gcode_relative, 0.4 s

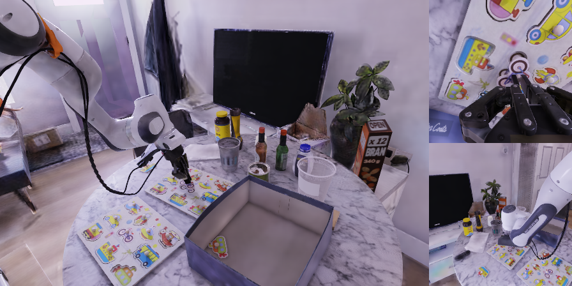R 631 157 42, 16 -25 -96, 83 56 0, 12. Camera 147 -421 599, 66 58 -48, 64 -77 -6

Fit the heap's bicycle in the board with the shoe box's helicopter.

G91 G1 X-0.2 Y-0.3 Z-9.4 A0.0 B0.0 C0.0 S0.0
